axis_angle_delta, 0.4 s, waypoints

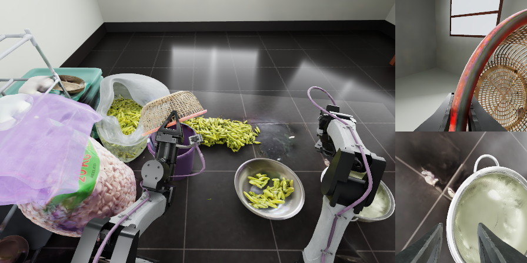R 420 -474 154, 3 -57 -82, -78 -53 34, 38. L 365 152 414, 81 -15 57, 57 -6 -82, 13. Camera -104 69 820, 70 2 -71, 2 -100 -1

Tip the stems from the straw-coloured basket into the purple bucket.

right position: 0.0 0.0 0.0; rotation: 0.32 -0.94 0.11 0.1; gripper: 3.9
left position: -0.8 -0.4 -0.2; rotation: 0.08 -0.99 -0.07 1.5; gripper: 0.0
